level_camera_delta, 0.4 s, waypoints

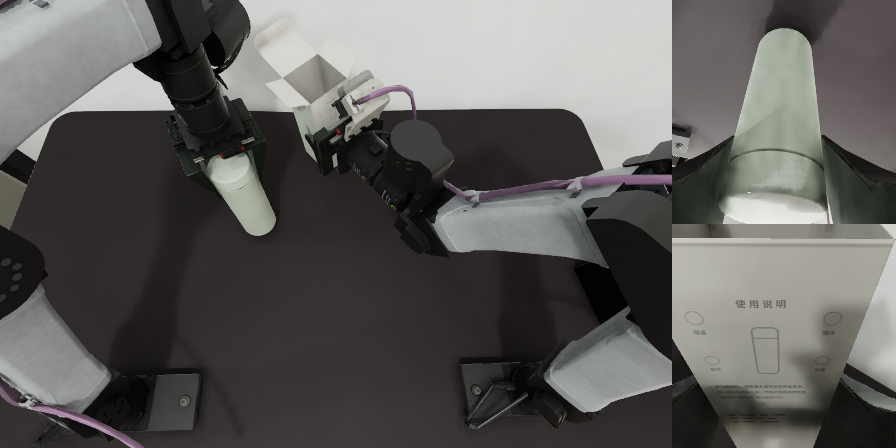R -9 411 353, -63 1 78, 77 -9 63, 66. L -141 409 245, 1 100 -6, 88 2 47, 61. Camera 557, 2 92 39, 100 -2 0

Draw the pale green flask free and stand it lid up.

R492552502490499505494 L500505507504499501488
